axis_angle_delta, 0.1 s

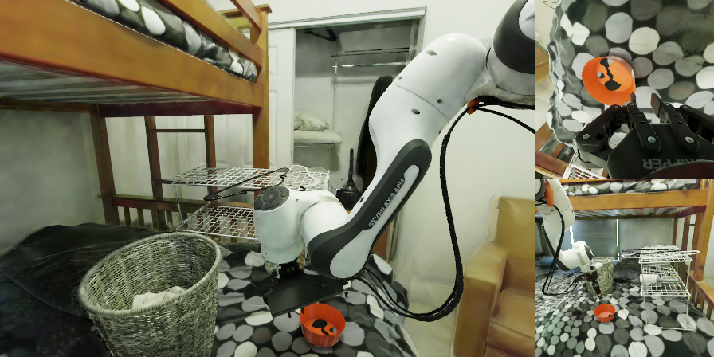R 533 176 104, 17 -31 -93, 35 91 -24, 30. Camera 82 521 556, 84 -50 -21, -51 -86 0

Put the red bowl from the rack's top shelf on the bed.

position: -0.9 -1.0 1.2; rotation: -0.71 0.71 0.01 1.7; gripper: 3.0
